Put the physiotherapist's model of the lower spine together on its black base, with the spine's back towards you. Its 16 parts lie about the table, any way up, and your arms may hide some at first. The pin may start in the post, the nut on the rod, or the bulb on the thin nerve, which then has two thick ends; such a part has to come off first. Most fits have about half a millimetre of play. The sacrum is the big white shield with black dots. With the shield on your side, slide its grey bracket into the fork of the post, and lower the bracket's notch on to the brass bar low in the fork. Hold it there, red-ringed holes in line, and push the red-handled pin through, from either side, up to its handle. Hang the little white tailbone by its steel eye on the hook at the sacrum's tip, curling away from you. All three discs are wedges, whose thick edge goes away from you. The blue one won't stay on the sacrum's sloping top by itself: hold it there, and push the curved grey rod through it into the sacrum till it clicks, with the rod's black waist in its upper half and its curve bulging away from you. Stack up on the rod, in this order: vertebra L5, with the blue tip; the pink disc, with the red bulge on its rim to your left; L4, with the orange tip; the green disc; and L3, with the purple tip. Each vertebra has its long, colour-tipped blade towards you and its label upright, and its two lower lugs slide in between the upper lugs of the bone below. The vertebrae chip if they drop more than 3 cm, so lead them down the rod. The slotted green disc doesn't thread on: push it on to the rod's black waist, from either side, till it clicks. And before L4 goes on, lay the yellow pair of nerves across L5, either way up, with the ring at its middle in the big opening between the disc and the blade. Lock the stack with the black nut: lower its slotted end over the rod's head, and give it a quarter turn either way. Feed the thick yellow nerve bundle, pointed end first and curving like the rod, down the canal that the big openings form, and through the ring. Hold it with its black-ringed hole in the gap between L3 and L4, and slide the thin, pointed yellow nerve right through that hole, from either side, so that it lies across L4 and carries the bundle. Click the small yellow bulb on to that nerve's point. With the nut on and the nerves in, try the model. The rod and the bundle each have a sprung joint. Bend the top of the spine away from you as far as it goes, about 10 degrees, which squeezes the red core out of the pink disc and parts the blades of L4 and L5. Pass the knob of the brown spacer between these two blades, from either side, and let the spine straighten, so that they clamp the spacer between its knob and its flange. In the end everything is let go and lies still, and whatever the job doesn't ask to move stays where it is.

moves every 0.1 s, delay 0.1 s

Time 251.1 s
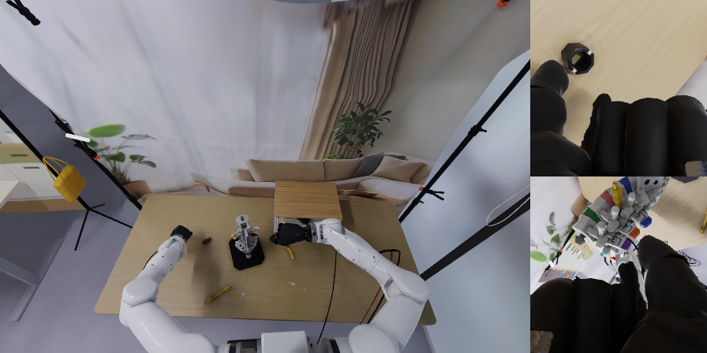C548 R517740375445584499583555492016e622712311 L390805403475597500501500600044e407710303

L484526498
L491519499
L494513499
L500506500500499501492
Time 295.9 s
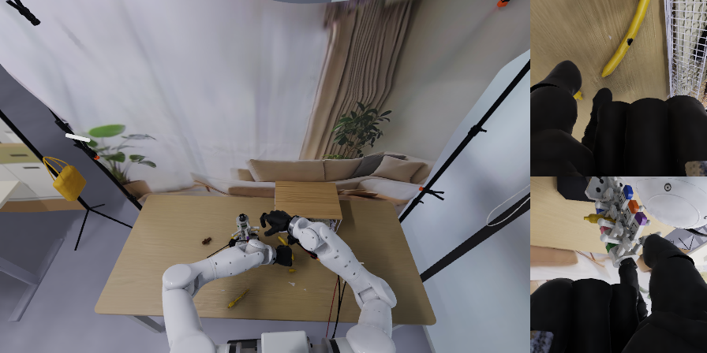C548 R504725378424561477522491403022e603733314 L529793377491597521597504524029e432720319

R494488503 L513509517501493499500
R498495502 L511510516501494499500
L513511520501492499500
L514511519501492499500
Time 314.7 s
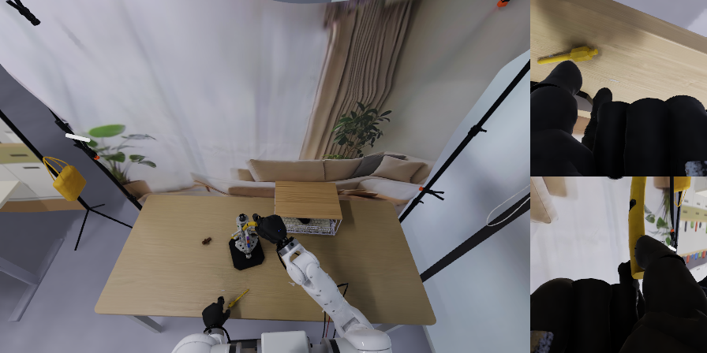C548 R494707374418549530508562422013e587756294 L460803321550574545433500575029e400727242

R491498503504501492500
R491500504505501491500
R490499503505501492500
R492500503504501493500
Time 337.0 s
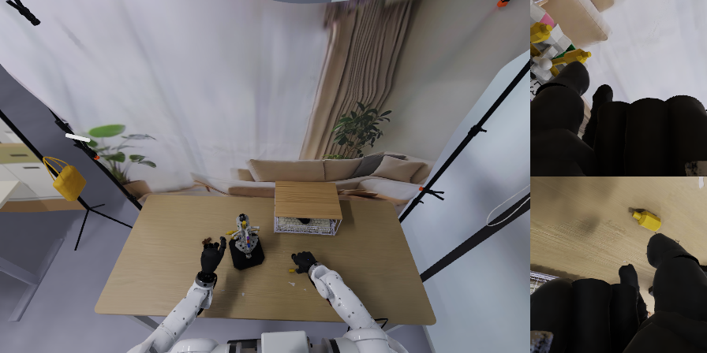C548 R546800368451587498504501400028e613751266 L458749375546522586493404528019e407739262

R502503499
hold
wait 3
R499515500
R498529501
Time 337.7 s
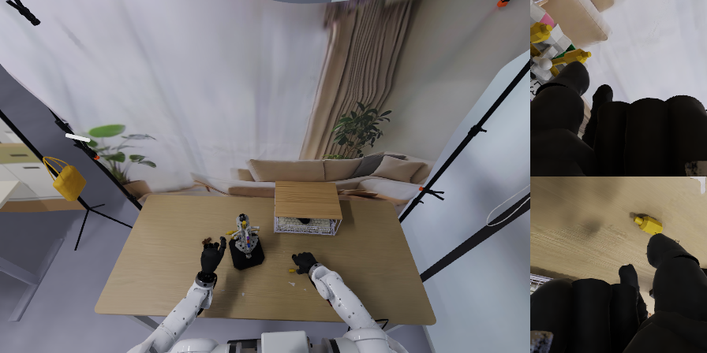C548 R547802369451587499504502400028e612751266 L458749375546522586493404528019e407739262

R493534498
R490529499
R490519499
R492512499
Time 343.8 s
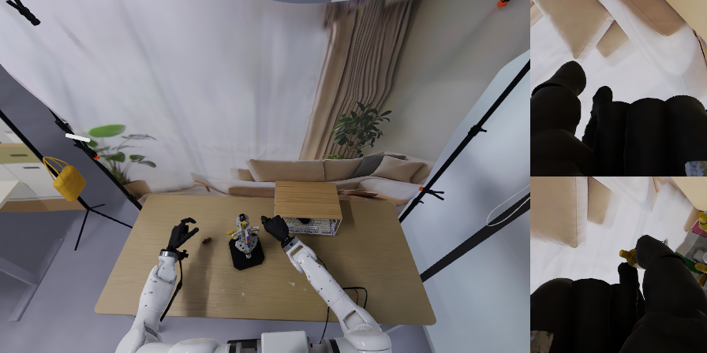C548 R506748401431554548521579442013e592755292 L421758399590491542458498591024e404734273

L507513488483506496500
L510511486483506495500
L512511486482506495500
L513510485482506495500
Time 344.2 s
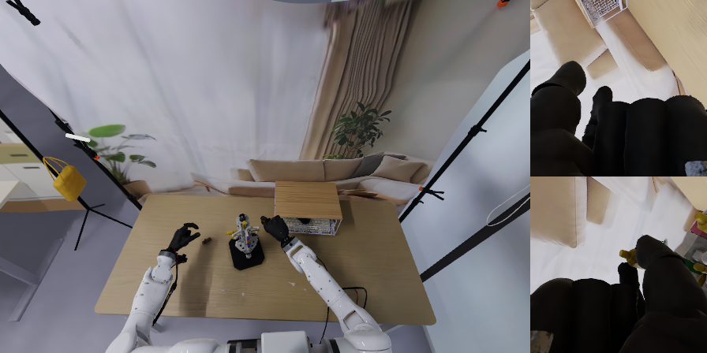C548 R506748401431554548521579442013e592755292 L424763394593494537465525591024e400729269

L514507485483505495500
L515506485483504495500
L516504485482504495500
L517502485482503495500
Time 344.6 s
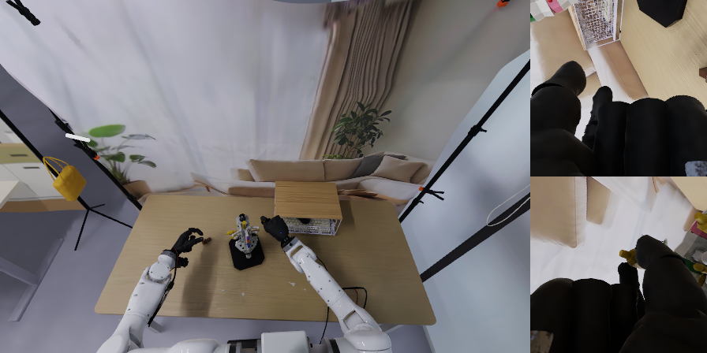C548 R506748401431554548521579442013e592755292 L430766388594494534474550582024e396723267

L518500485483503494500
L519498486483502493500
L518497488483500494500
L519494490483499494500
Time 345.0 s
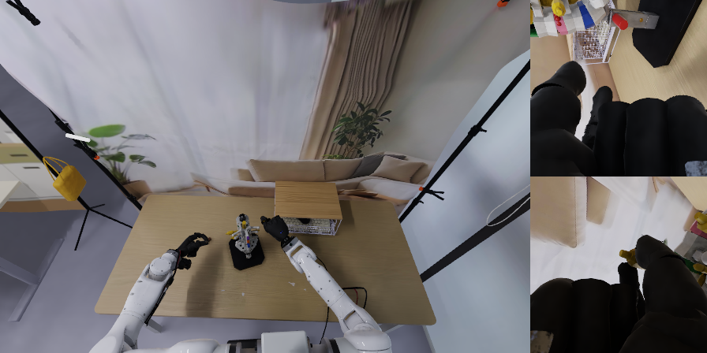C548 R506748401431554548521579442013e592755292 L436766383594493534481572567024e394719266

L519491492483498493500
L519488495484496493500
L518487497485495494500
L518485499485494494500
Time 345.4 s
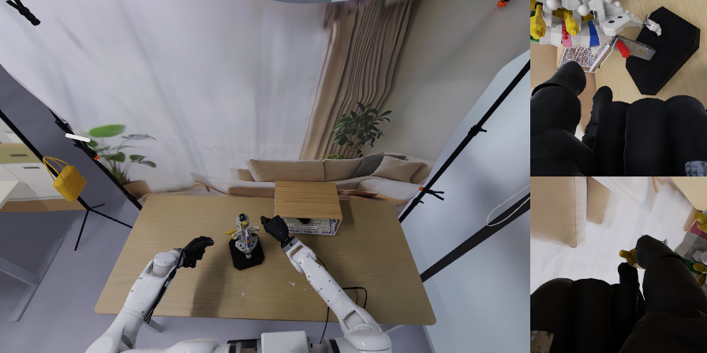C548 R506748401431554548521579442013e592755292 L444764380591493542486588545024e394717266

L517484501486493494500
L519483501486493494500
L517484501487494494500
L512487502493497496500
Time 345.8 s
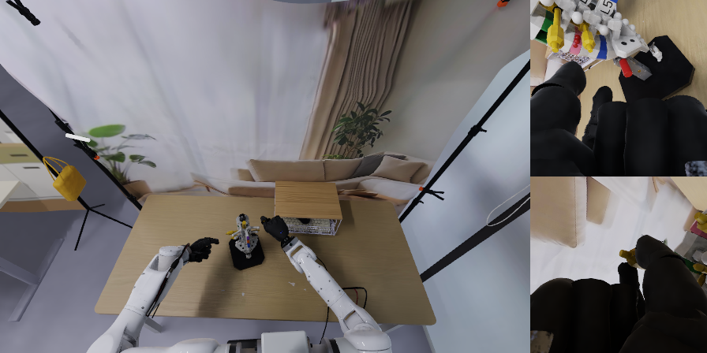C548 R506748401431554548521579442013e592755292 L450758380585495553491597523024e394719268

L509490502494497497500
L509492501493496497500
L509490502494496497500e498492508
L508491502495497497500e496486509
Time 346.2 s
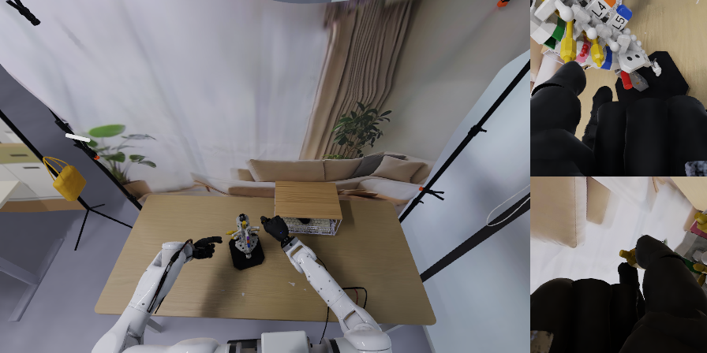C548 R506748401431554548521579442013e592755292 L454755381581496558496599512024e396720271

L503496501497499500500
L504496501497499499500
L506495501495497498500
L507494501495497497500e498491508
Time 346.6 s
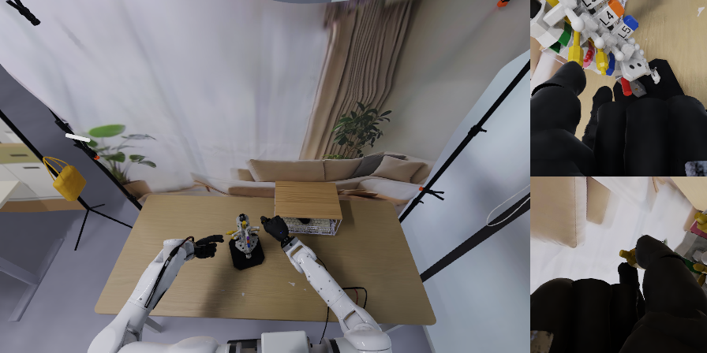C548 R506748401431554548521579442013e592755292 L455754381579499561497600505024e395717273

L505495501498499498500e496487506
L500498501
hold
hold
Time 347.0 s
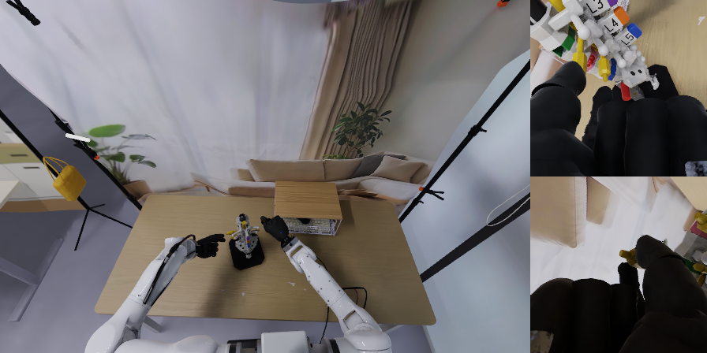C548 R506748401431554548521579442013e592755292 L456753381579499562499600504024e395716275

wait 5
L509500507
L519500514
L520499514
L515499511e505499515
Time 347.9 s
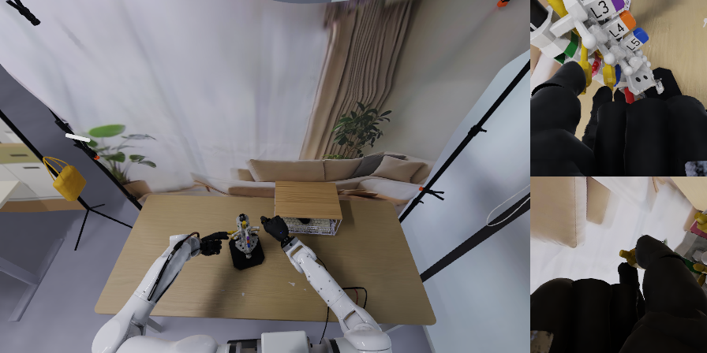C548 R506748401431554548521579442013e592755292 L462753385579498562499600504024e396717279

L506500510500500500488e501492511
L499501508500500501488
L496500506500499500489
L499501502500500500494
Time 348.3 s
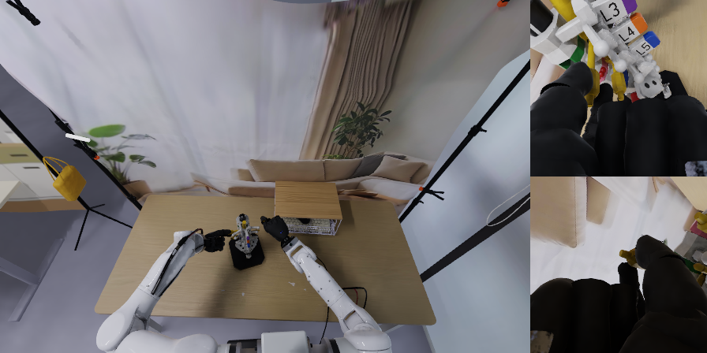C548 R506748400431554548521579442013e592755292 L463752388578499562499600504013e397717282

hold
hold
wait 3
L502496500500499500500
L503492500500497500500
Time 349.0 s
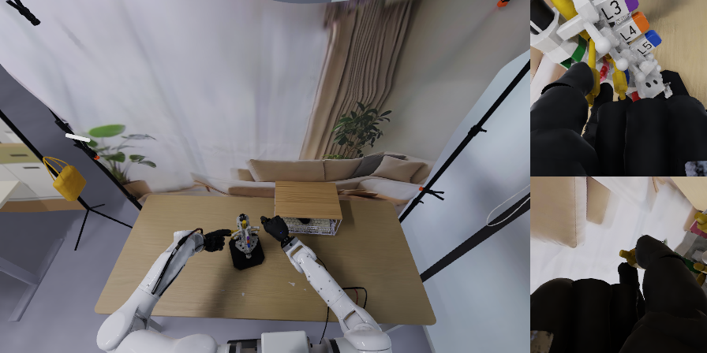C548 R506748400431554548521579442013e592755292 L463753388578499562499600503013e397717283

L506490500500497500500
L507490500500498500500e497489503
L509493502e498490506
L509497502
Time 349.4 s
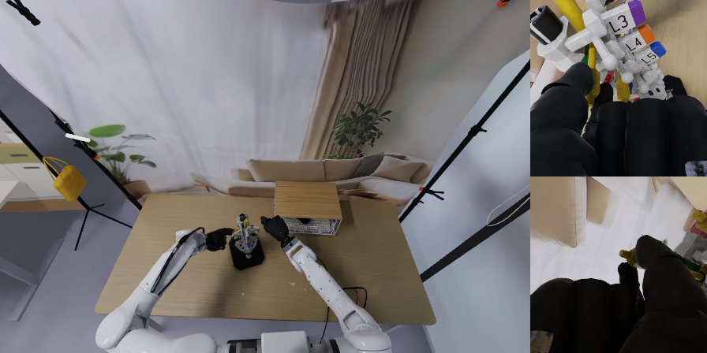C548 R506748400431554548521579442013e592755292 L465750389576499565499600503013e397715284

L506498501
L507498501
L507498502
L508498502
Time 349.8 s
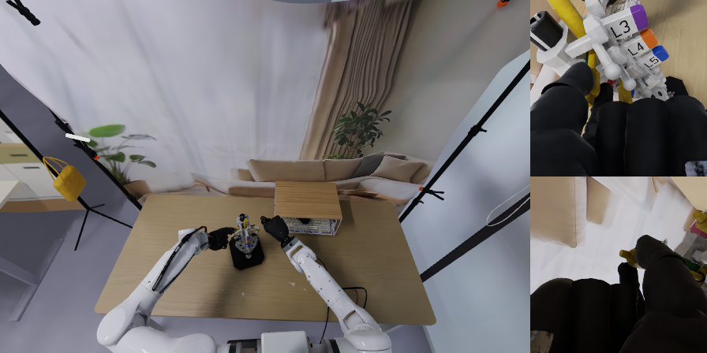C548 R506748400431554548521579442013e592755292 L468750389576499565498600503013e397714285

L507498502e500495505
L507499502e500494505
L506499502
L503499502
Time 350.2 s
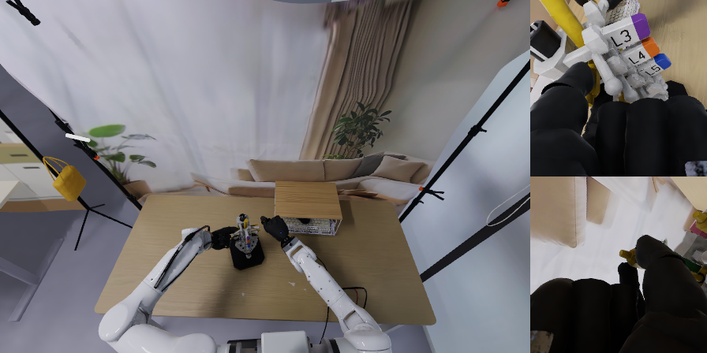C548 R506748400431554548521579442013e592755292 L470749390576499565498600503013e398714287

L501499501
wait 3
R499500499
R497501498500502501500
R495502497500503501500
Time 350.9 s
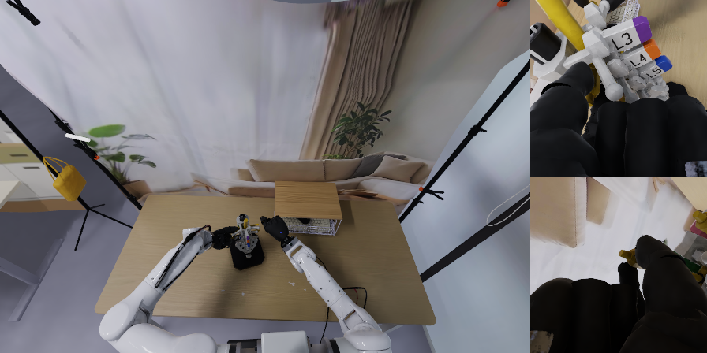C548 R505748401432554549520579442013e592755292 L471749390576499565499600503013e398714288

R493502495499502501500
R493501496
R492500497
R492500497
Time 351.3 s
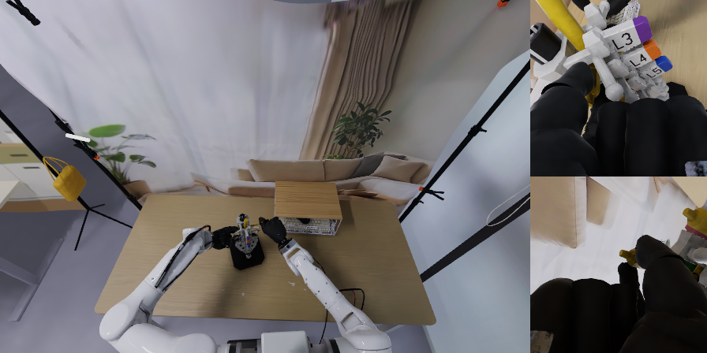C548 R503749399432553550518579441013e590756291 L471749390576499565499600503013e398714288

R492500497
R493499498
R493499498
R492500497
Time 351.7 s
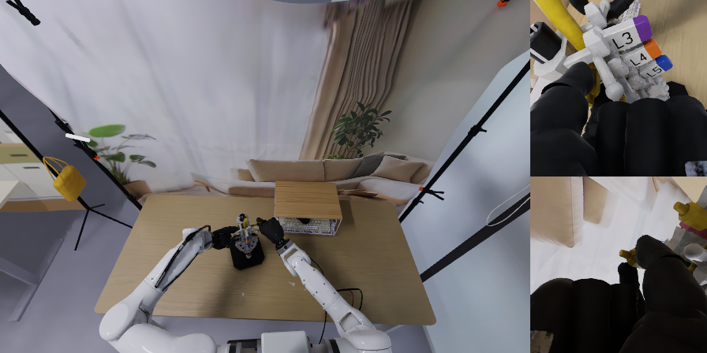C548 R500749398432553550518579441013e588756291 L471749390576499565498600503013e398714288

R492500497
R492500498
R491500498
R494501498
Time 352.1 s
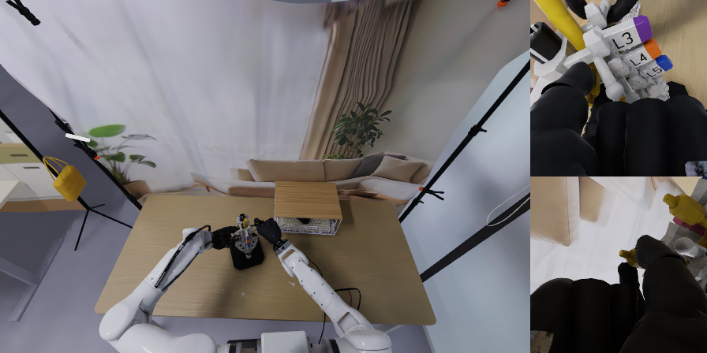C548 R497749397432553550518579441013e587757291 L471749390576499565498600503013e398714287

R498501499
hold
hold
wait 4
R499500499500500500514
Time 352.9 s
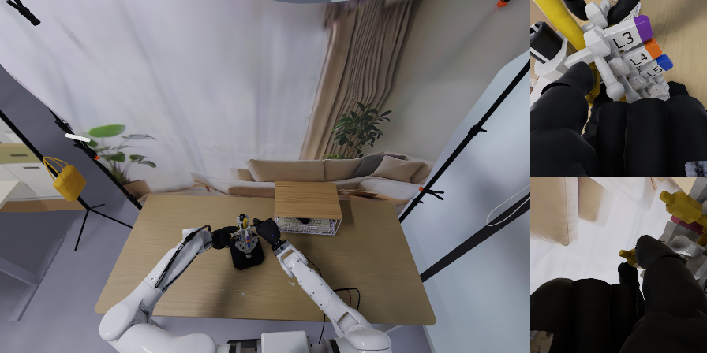C548 R497749397432553550518579441013e587757292 L470749390576499565498600503013e398714287

hold
R499500499500500500494
R502499501500501500490
R502499502
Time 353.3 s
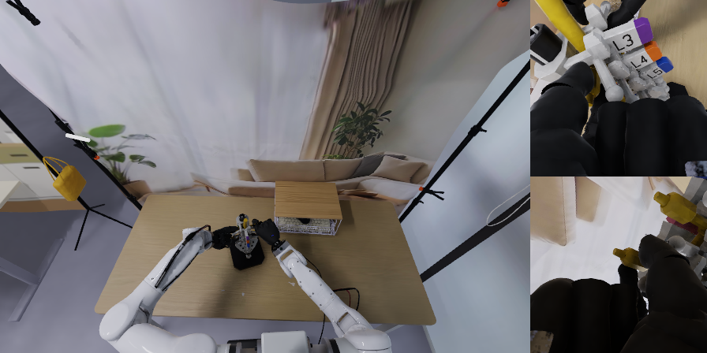C548 R496749397432554550518578441013e586757291 L471749390576499565499600503013e398714288

R503499502
R503499502
R503499502
R505499502500501500511
R508499502500501500511
R512496498501500500505
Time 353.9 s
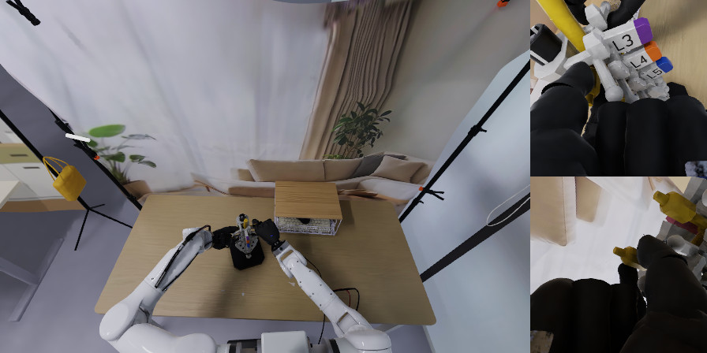C548 R497749397432554550518578440018e587757291 L471749390576499565499600503013e398714288

R514492495
R517488491 L497502499
R518486489 L494505498
R518487489 L492507497
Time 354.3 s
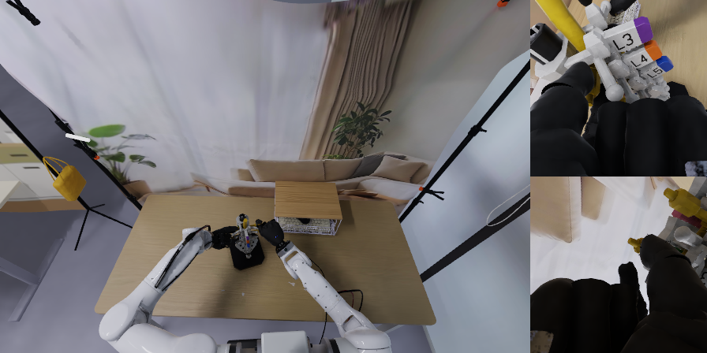C548 R502745393432554550518578441019e592756289 L470750390576499565499600504013e398713287

R516487490 L491508497e495492495
R510492495 L494505498e496492497
R505497499 L496503500
R503500501 L497502500
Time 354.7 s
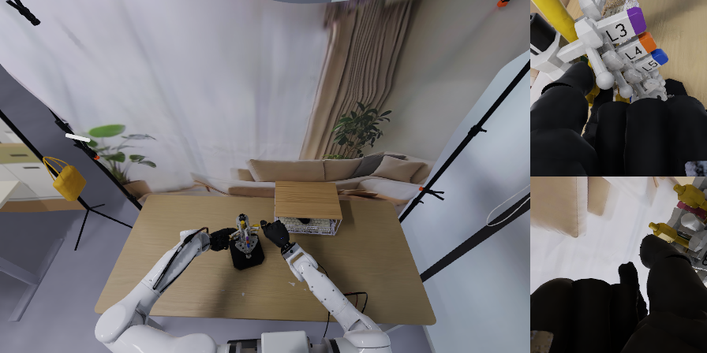C548 R506742391432553550518579441019e596756286 L469751389577498564499600504013e397712286

R503499501 L497502500
R503499501 L497502500
R503499501 L498502498500499501513
R503499502 L499501495500499501513
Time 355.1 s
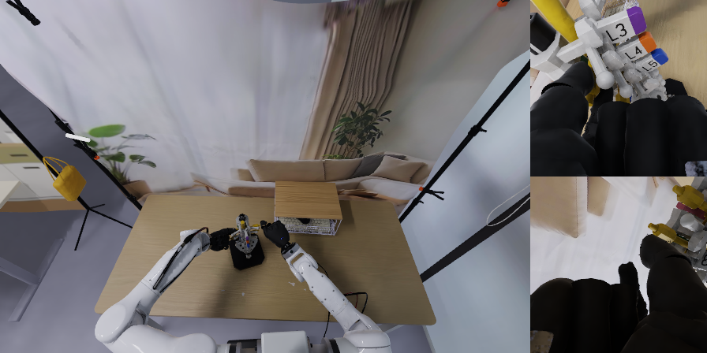C548 R506743391432553550518579441019e596756286 L468751389576499565499600504014e396711285

R503499502 L493501493500500501506
R502499501 L488501493
L483501494
L485501495
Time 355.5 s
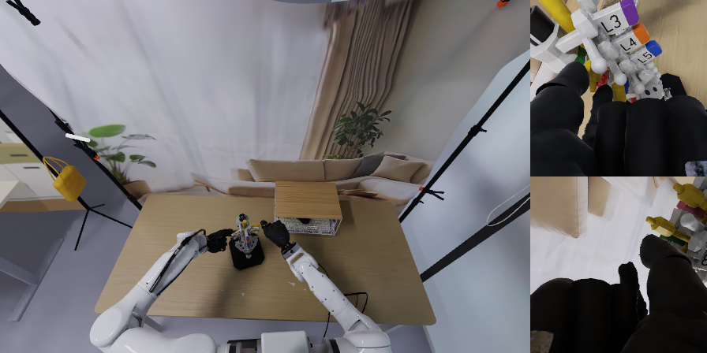C548 R506742391432553550518579441019e596756286 L464751387576499565498600504019e395710282

L488501495
L492501496
L493500497
L494500497
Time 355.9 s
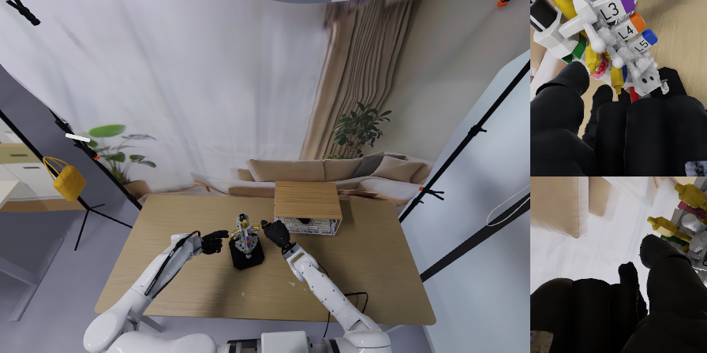C548 R506742391432553550518579441019e596756286 L460751385576499565498600504019e393708279

L493500497
L493501497e497492496
L493501497e497491497
L495500499
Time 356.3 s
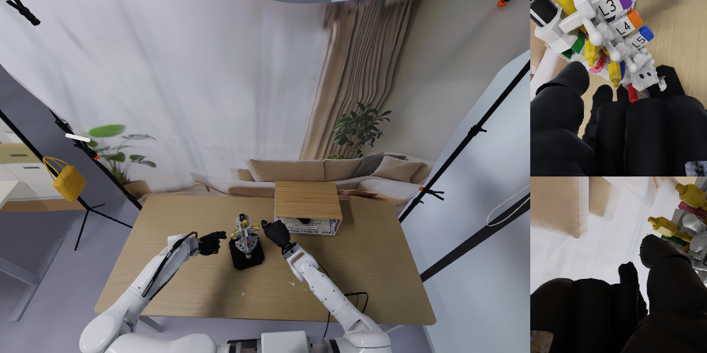C548 R506742391432553550518579441019e596756286 L457751384576499565498600503019e392706278

L498500500
hold
hold
hold
L495502502502501504515
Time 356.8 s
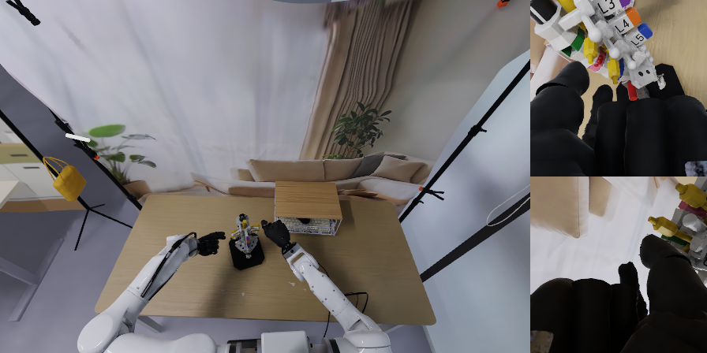C548 R506742391432553550518579441019e596756286 L457751384576499565498600504019e392705277

L490504504504503508515
L487506505505504512508
L485508506506505514500
L486509507507506515500
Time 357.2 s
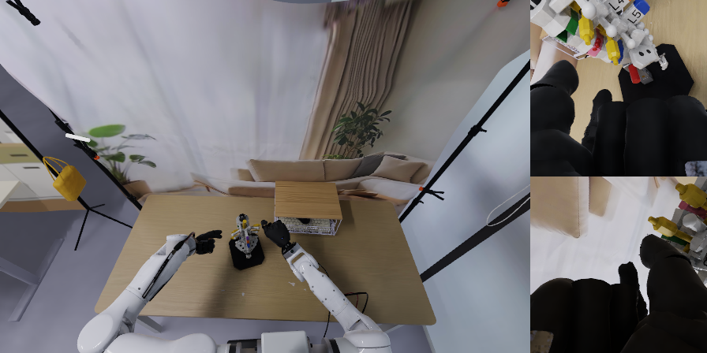C548 R506742391432553550518579441019e596756286 L451754386579509561481597511033e392705278

L486511507507506515500
L486513506507506515500
L486515505506506515500
L486516506506506515500
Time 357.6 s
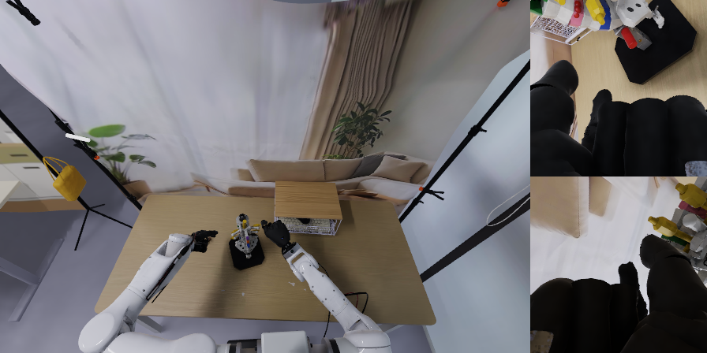C548 R506742391432553550518579441019e596756286 L444759388580522555459588523033e392705278

L486517506507506515500
L486518506507505514500
L487520505506505514500
L486522505506506515500e501499505
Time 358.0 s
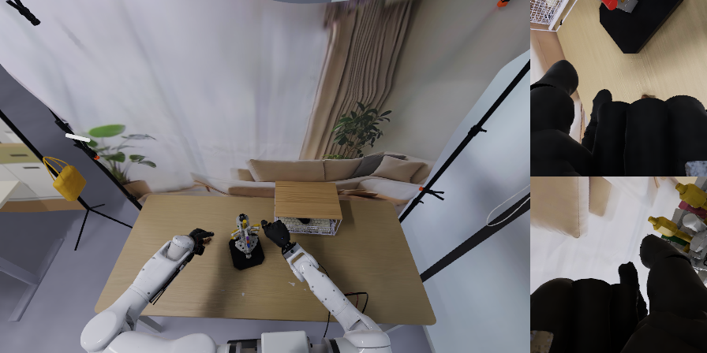C548 R506742391432553550518579441019e596756286 L437766391578535552443574536033e393705279

L486523505506506515500e502499505
L485522505506506515500
L485522506507506515500
L485524506506505516500
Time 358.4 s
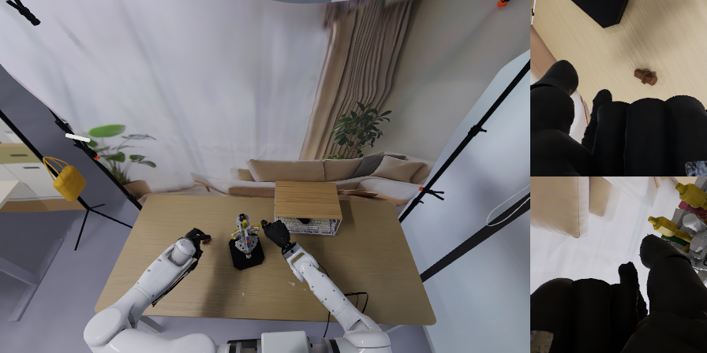C548 R506742391432553550518579441019e596756286 L430774394573548549432555548033e394706281

L485527504506505516500
L486528504506506515500
L484530504506505515500
L484531505506505515500
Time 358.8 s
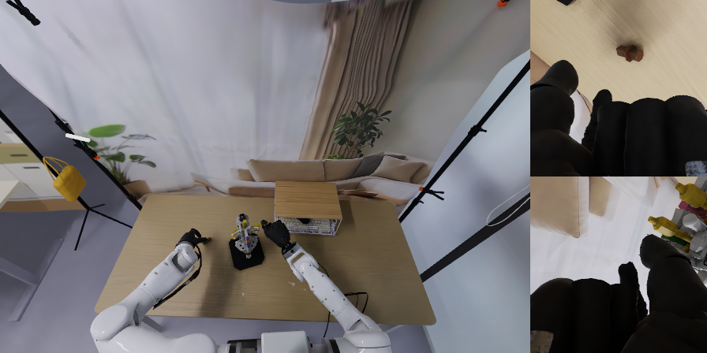C548 R506742391432553550518579441019e596756286 L423784396564560549425532558033e395709283

L486531503505505514500
L491521501503503509500
L493518501502502507500
L492517503503503508500
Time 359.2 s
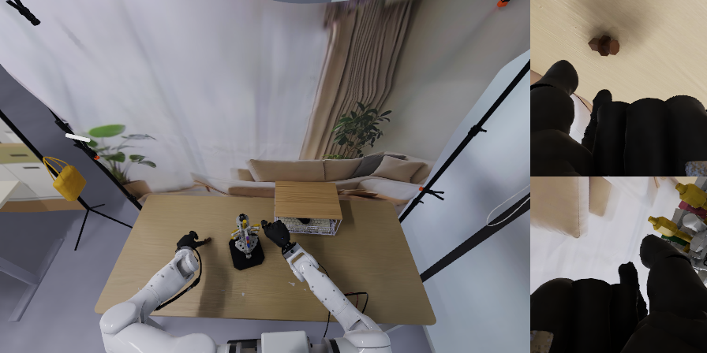C548 R506742391432553550518579441019e596756286 L418792398556567549425516564033e397713286

L493518501503503507500
L494515501502502506500
L496511500501501504500
L498508500501501503500
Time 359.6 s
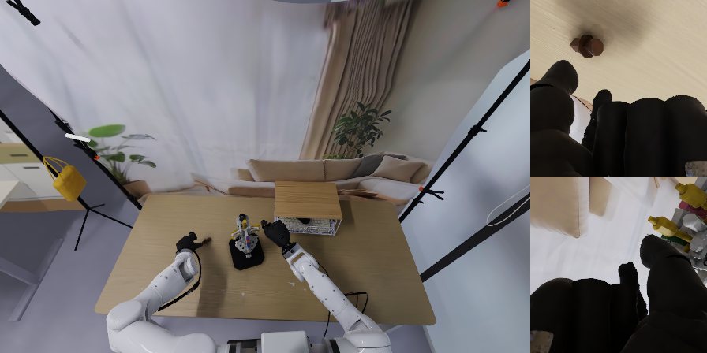C548 R506742391432553550518579441019e596756286 L416797398552570550426507567033e399716288

L497508501501501503500
L498509501501501503500
L497509500502501503500
L498509500502501503500
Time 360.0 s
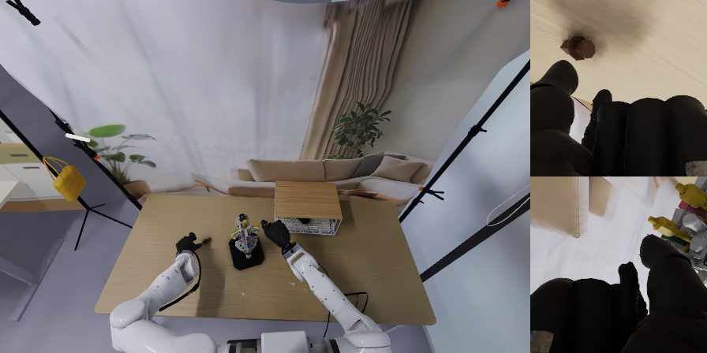C548 R506742391432553550518579441019e596756286 L414800399549571550427502568033e400717289

L498508500
L500504500
hold
hold
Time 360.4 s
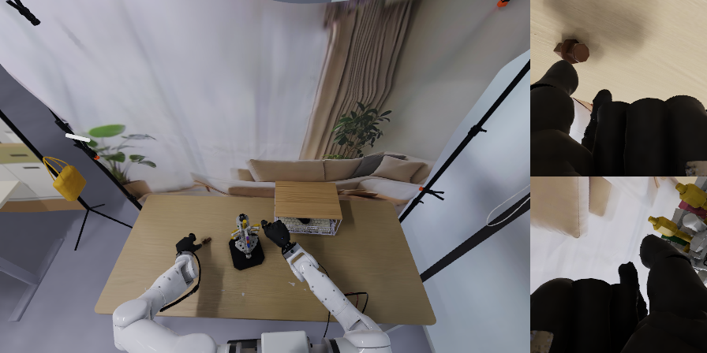C548 R506742391432553550518579441019e596756286 L414801399548571551427501568033e401719290

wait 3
L504511502
L507522505500501500500
L510527506
L508526507
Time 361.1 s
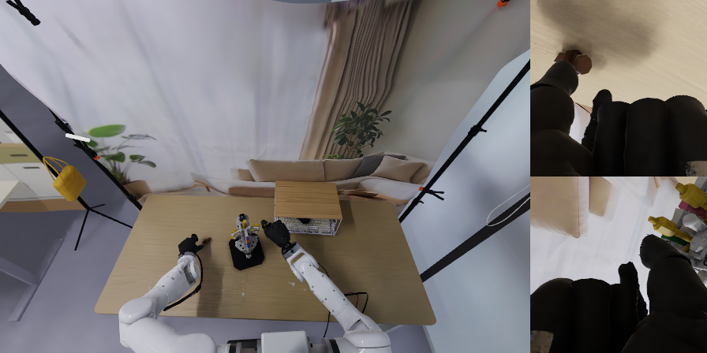C548 R506742391432553550518579441019e596756286 L416808401549571550428501569033e405722293

L508520508
L508516508
L505507506500500500492
L503500504500500500492
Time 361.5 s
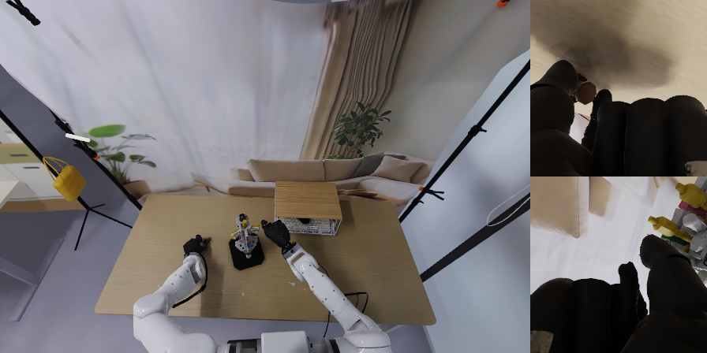C548 R506742391432553550518579441019e596756286 L420814404549571550428501569032e410727296

L501497503500500500487
L503497505500500500491
L503498504500500500489
L501498502500500500492
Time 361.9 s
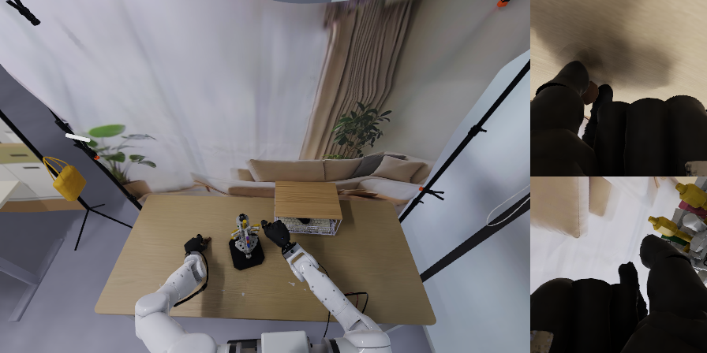C548 R506742391432553550518579441019e596756286 L421814405549571550428501569019e411727297

L499498501500500500494
L499498501500500500494
L499498501500500500494
hold
hold
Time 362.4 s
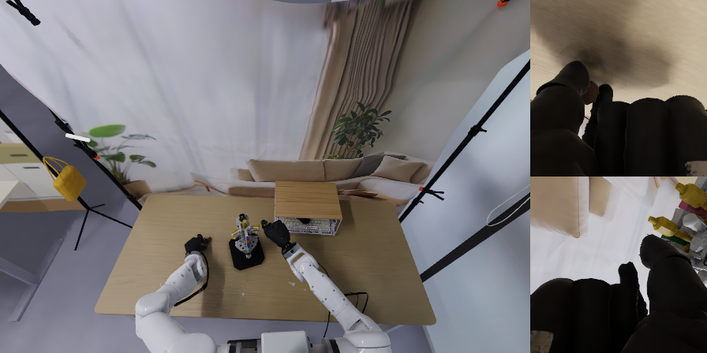C548 R506742391432553550518579441019e596756286 L420814405549571550428501569018e410727297

L501488501
L501476500
L501470501
L501471502
